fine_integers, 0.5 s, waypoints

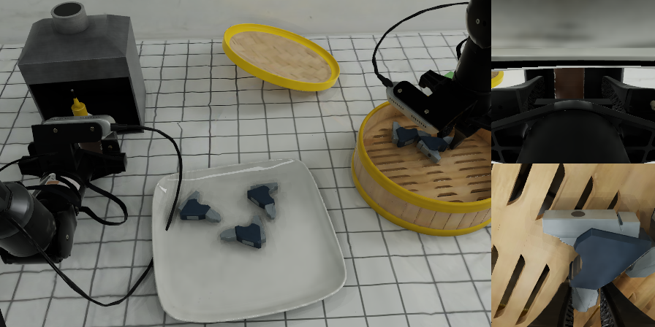R 484 -247 42, 14 -9 -99, 82 57 6, 15. L 509 302 39, 98 1 -22, -1 100 0, 74. Camera -4 67 527, 68 -1 -74, -3 -100 -1
48388,-24741,4196,13872,26334,-197,1531,50931,30245,3888,-57,17924,83,7357

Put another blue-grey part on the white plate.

48077,-24009,8709,15650,25351,1386,0,50903,30155,3931,-16,17969,-20,7427
